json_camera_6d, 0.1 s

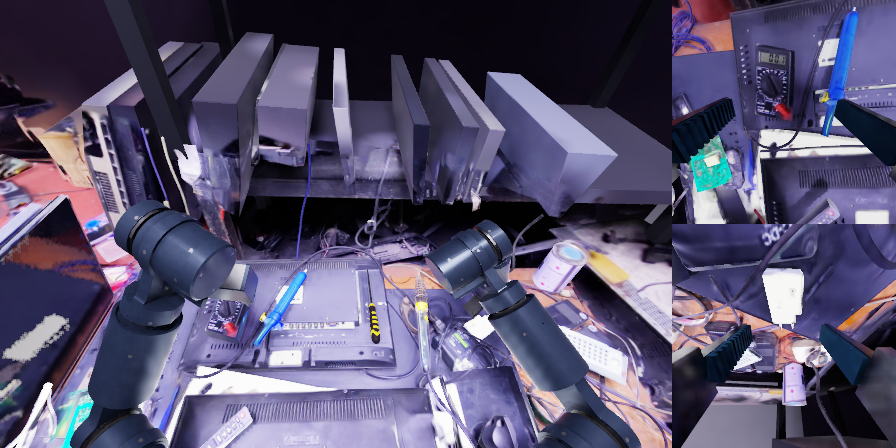R 339 194 711, 34 56 76, -44 -61 65, 63. L -218 144 622, -4 46 89, 99 11 -1, 88. Base. Camera 719, -1 -73 -68
{"right": {"position": [0.339, 0.194, 0.711], "rotation": [-0.829, 0.559, -0.036, -0.442, -0.614, 0.654], "gripper": 0.063}, "left": {"position": [-0.218, 0.144, 0.622], "rotation": [0.102, -0.883, 0.459, 0.994, 0.107, -0.015], "gripper": 0.088}, "base": [0.000, 0.000, 0.000]}

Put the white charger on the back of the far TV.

{"right": {"position": [0.341, 0.200, 0.719], "rotation": [-0.819, 0.571, -0.049, -0.462, -0.607, 0.646], "gripper": 0.063}, "left": {"position": [-0.218, 0.144, 0.622], "rotation": [0.102, -0.883, 0.459, 0.994, 0.107, -0.015], "gripper": 0.088}, "base": [0.000, 0.000, 0.000]}
